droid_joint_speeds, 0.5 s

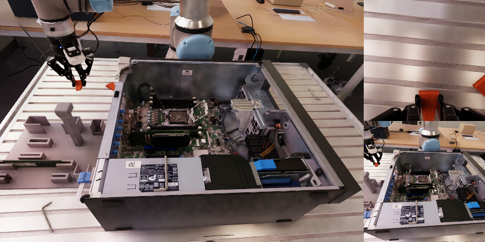R joints 5 -86 135 -138 -90 -90, 164 -375 42, 0 0 -100, -9 100 0, 27. Camera 767 -94 484, -68 10 -73, 7 99 7

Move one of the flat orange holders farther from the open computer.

[-0.07, 0.07, -0.05, -0.02, 0.01, 0.56, 1.00]
